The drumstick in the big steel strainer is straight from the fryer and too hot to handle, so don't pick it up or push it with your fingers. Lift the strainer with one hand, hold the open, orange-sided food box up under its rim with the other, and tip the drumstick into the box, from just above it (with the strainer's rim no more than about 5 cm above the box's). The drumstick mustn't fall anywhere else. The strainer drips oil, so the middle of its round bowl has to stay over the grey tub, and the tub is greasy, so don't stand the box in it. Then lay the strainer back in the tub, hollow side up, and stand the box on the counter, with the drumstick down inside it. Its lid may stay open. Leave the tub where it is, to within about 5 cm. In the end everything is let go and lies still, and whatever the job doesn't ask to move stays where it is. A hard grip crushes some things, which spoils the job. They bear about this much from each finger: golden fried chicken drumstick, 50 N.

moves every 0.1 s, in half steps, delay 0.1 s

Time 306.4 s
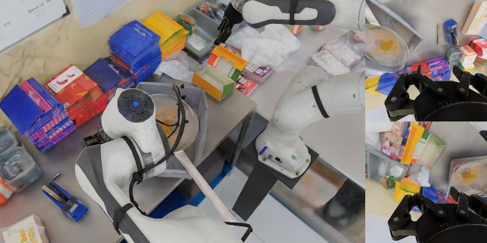C559 R532700468465593512478505402074e632620371 L444690352461588527418481445083e526638228

R480540540504464487493 L583524530500510506495
R479542541504462487493 L586528527500510506495
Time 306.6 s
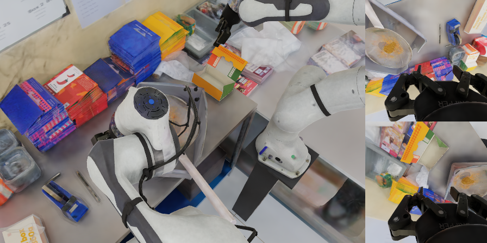C559 R531704470467594509487505401074e630617376 L449692354460588527417479448083e525639227

R482538538503466489493 L579528523501508504500
R480540540504466487500 L585532520500508503500
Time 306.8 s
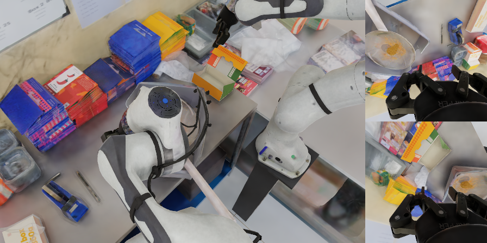C559 R530707471468595507496506400067e627615380 L455694356459587527416476451078e525639226

R480542542504464487500 L588534517499510504500
R482538538504466487500 L582532514499510501500
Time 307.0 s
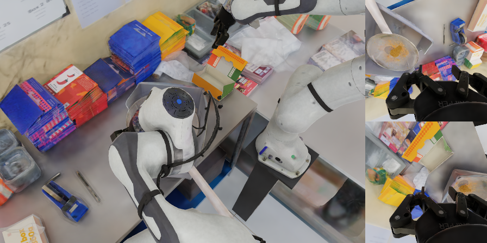C559 R530710473470595505505506400067e624614385 L460696357458587527416474453078e524640225

R480540540504466487493 L586538510497510503500
R479542541504464487493 L589542507496508501500
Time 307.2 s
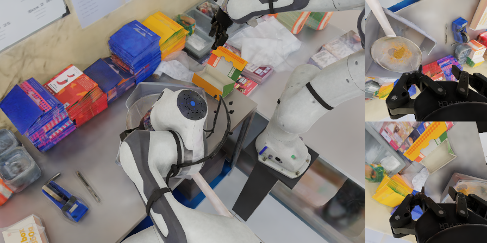C559 R529714475473596503514507401067e621612389 L466698358457586527415471456078e522640224

R479540538503466489493 L585542506496508501500
R477542537503466489500 L589544502494508500495
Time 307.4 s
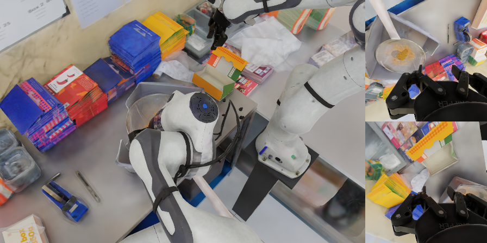C559 R528717477476597501523507403060e617611392 L472700359456585528414469459078e521640223

R474544537501464490500 L593548500493508501495
R476542535500466492500 L589546499493508499495
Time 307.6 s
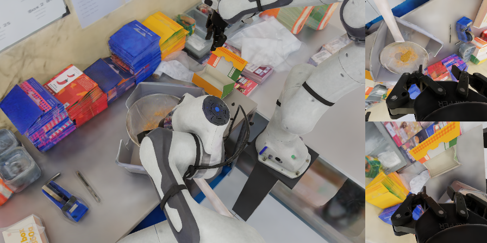C559 R528720479478598500531507405060e612610396 L477703360455585528414467462075e520640222

R476548535501466490493 L592548496492508500500
R476552535501466490493 L596548495492508500500
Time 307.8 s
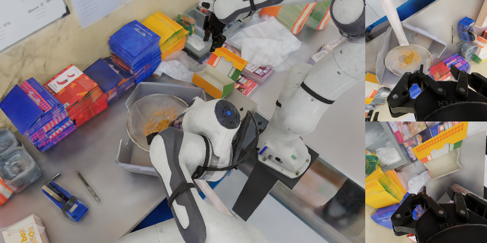C559 R527724481481598498540506408060e607609399 L483706359454584528413465465073e518639222

R477552534501468490493 L596546495492508500500
R477560531503468489500 L598552490492508500500
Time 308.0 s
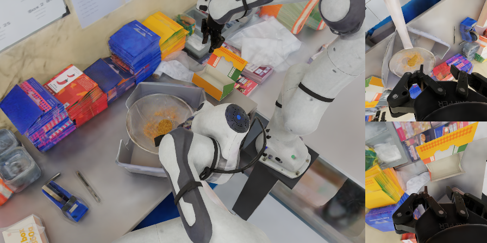C559 R526727482483598496548505412053e601609401 L488710359453584528413463468073e517639222

R479566530503468489500 L595556485493506499500
R480570528503468489500 L593560480493506499500
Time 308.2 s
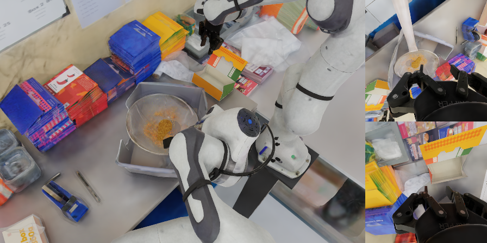C559 R525732484486599495555504416053e594609403 L494713358453584527413460471073e516637223

R483572525503472489500 L582562475493506499494
R486566523504478490500 L571556475494504497494
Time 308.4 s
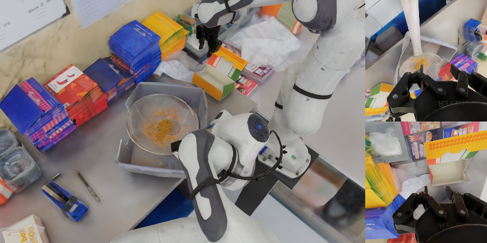C559 R524737484488599494561502421053e587609404 L499717357452583527413459473073e515636223

R487558518504482493500 L558550476496504496495
R489546514503486494500 L548542480497502494500
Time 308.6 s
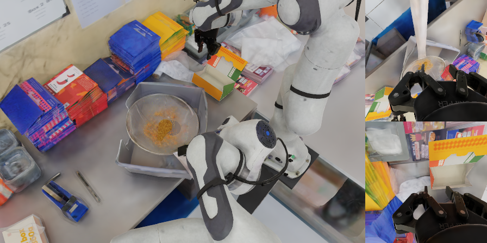C559 R523742485491599494566501425053e579610405 L503721355451583526413457475067e515635224

R487534510501488499500 L540534486499502493500
R486526508501492499500 L533530487500500494500e497496503
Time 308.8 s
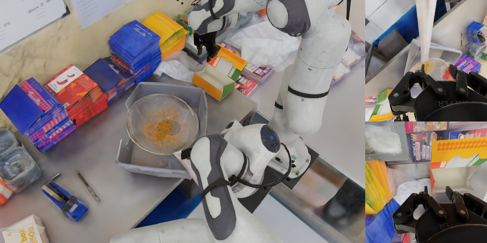C559 R523746486493600494568500427053e574611406 L506724353451583526413456477067e514634224

R487520510501492501500 L528526489e499498501
R489518508501494501500 L525524489
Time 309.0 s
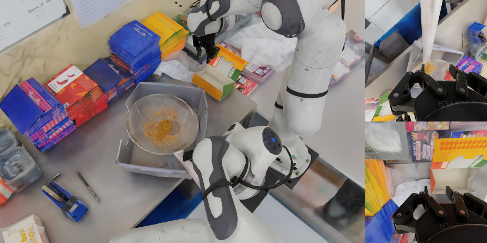C559 R523748486494600494570500428053e571612406 L507725353451584526413456477067e514634225

R491518508 L524522490501500496500
R491518508501496501500 L521522490
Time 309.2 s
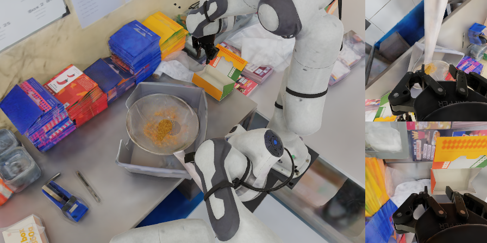C559 R523749486495600494571500430053e569613406 L508727352451583525413456478067e514634224

R491518508500494500500 L523522489500500494500
R491514508 L521520490501500493500
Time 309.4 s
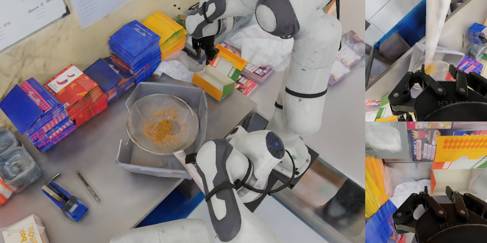C559 R522750485495600494572499430053e568613406 L509728351451583526413455478067e514635224

R491510508 L518516493501498493500
R493506510 L516514493501498493500
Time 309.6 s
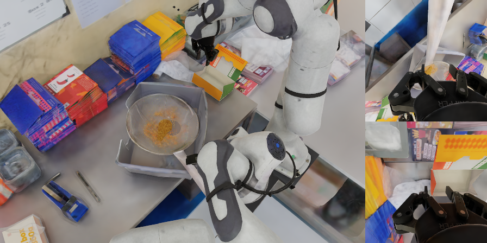C559 R522752485496600494573499431053e567614406 L509729351451583526413455479067e514634225

R491502508 L513512496501498493500
R493500507 L513510496501498493500
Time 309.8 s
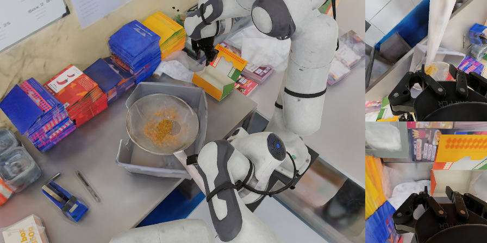C559 R522752486496600494573499431053e566614407 L510729351451583525413455479067e514634225

R493500507 L513510496501498493500
R494500506 L510508496503498494500
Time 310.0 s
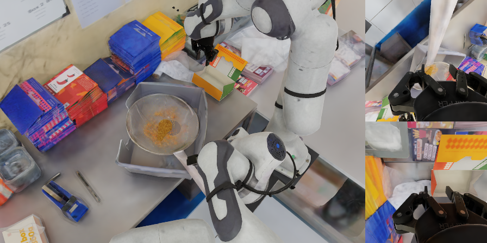C559 R522752486496600494573499432053e566614407 L510729351451584525413456478067e514634225

R497500506 L506506497
L501504499
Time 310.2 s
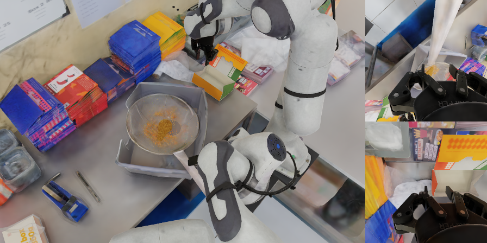C559 R522752486495600494573500432053e566614407 L511730350453584526412457478067e514634225

hold
hold
